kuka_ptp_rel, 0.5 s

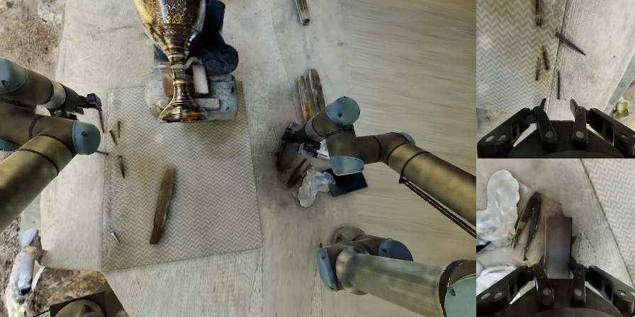R joints 85 -84 130 -137 -85 30, 423 -348 36, 0 11 -99, 56 82 9, 57. L joints 68 -60 95 -138 -90 -24, 687 346 71, 20 -7 -98, -4 100 -8, 56. Camera 267 -7 820, 18 -15 -97, -22 -97 11

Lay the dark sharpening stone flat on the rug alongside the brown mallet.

R: PTP_REL {A1 0.03, A2 -3.34, A3 -1.82, A4 5.22, A5 0.01, A6 0.04}
R: GRIP(16.7)
